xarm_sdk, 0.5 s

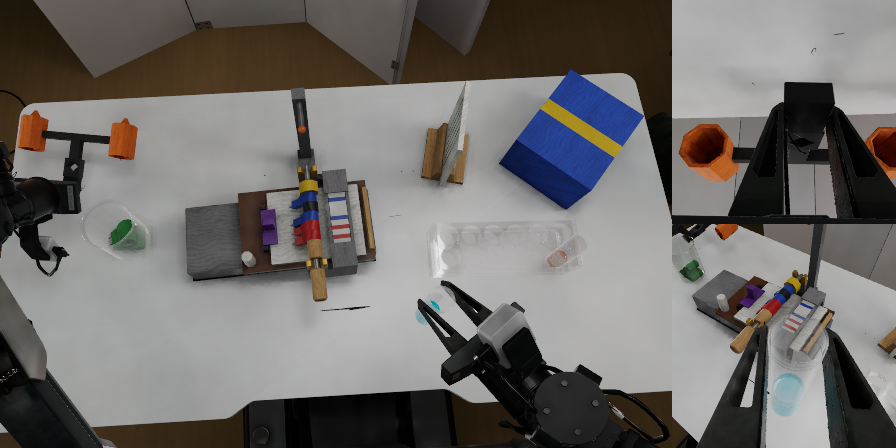R 248 -93 301, 79 56 -25, 57 -82 -1, 29. L 515 464 62, 55 -8 -83, 14 99 -1, 26. Camera 159 29 895, 30 -2 -95, -6 -100 0
right.set_servo_cartesian([248.2, -93.1, 301.4, -176.8, -75.8, 31.7])
right.set_gripper_position(262)
left.set_servo_cartesian([514.6, 464.5, 62.1, -179.4, 33.6, 172.6])
left.set_gripper_position(235)

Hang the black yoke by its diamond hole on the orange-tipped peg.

right.set_servo_cartesian([216.5, -61.2, 323.2, -179.6, -75.1, 44.5])
right.set_gripper_position(90)
left.set_servo_cartesian([513.0, 410.8, 156.7, -193.2, 41.7, 146.6])
left.set_gripper_position(0)
